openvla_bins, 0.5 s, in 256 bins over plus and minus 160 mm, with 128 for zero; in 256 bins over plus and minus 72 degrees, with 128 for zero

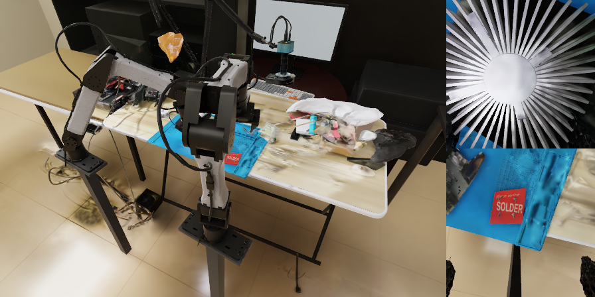R 47 -71 865, 4 58 82, 99 11 -13, 94. L -116 -48 1052, 10 57 82, 83 40 -38, 76. Camera 702, 0 -75 -66

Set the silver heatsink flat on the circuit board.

128 128 128 128 128 128 255 133 121 136 128 172 169 163
